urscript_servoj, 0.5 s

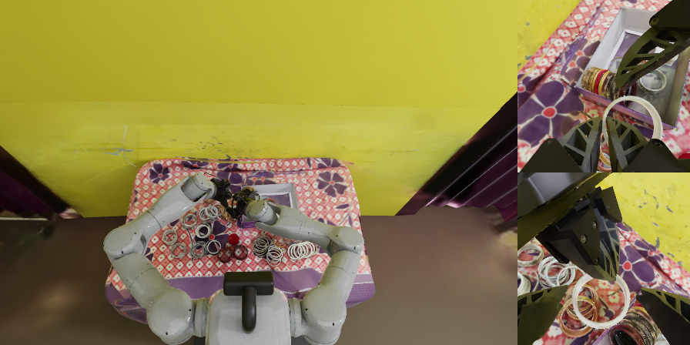R joints -22 -58 6 -103 75 38 -25, 509 72 160, 60 51 -62, 75 -64 20, 79. L joints 7 -43 2 -87 -58 41 -28, 541 94 153, 33 -48 -81, -88 -48 -8, 3. Camera -99 -5 1279, 56 -2 -83, -1 -100 3
servoj([-0.3871, -1.0078, 0.1130, -1.7967, 1.3083, 0.6556, -0.4424]) # right
rq_move(1) # right
servoj([0.1142, -0.7518, 0.0313, -1.5111, -1.0049, 0.7190, -0.4902]) # left
rq_move(244) # left

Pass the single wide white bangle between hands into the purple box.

servoj([-0.3879, -1.0419, 0.0968, -1.7388, 1.2834, 0.6343, -0.4106]) # right
rq_move(176) # right
servoj([0.1141, -0.7516, 0.0311, -1.5112, -1.0052, 0.7195, -0.4892]) # left
rq_move(255) # left
